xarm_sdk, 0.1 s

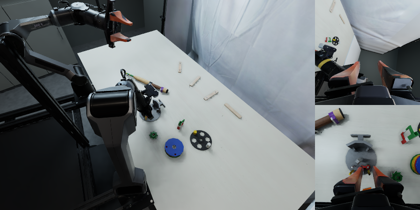R 215 -28 61, 34 0 -94, 1 -100 1, 23. L 222 104 402, 50 -86 -8, 24 4 97, 46. Camera 14 -423 688, 33 51 -79, 84 -54 1
right.set_servo_cartesian([215.1, -28.3, 60.6, 179.7, -20.1, 0.6])
right.set_gripper_position(198)
left.set_servo_cartesian([222.3, 104.2, 402.3, 94.9, 13.2, 31.2])
left.set_gripper_position(395)

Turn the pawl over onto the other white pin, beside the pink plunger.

right.set_servo_cartesian([216.9, -28.7, 56.2, 180.0, -20.3, 2.1])
right.set_gripper_position(190)
left.set_servo_cartesian([222.2, 104.0, 402.3, 94.9, 13.1, 31.2])
left.set_gripper_position(400)
